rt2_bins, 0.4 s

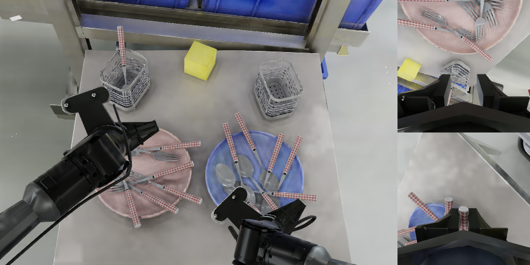R 183 -160 67, 31 -30 -90, -60 68 -43, 10. L 336 141 154, 56 6 -83, -32 93 -15, 36. Camera -2 8 860, 44 -3 -90, 1 -100 3

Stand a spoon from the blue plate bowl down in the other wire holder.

0 147 128 155 134 123 159 255 103 123 120 117 150 127 145
